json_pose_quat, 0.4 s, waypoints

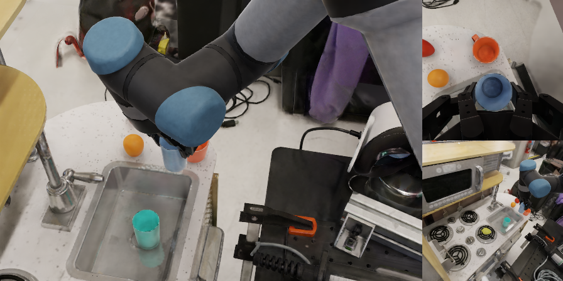R 522 -263 114, -14 -28 -95, -94 34 4, 45. Camera 328 301 801, 14 -64 -75, -98 -22 0
{"arm": {"position": [0.522, -0.263, 0.114], "rotation": [0.141, 0.569, -0.807, 0.074], "gripper": 0.045}}

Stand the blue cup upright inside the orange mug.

{"arm": {"position": [0.519, -0.309, 0.113], "rotation": [0.143, 0.570, -0.806, 0.070], "gripper": 0.005}}
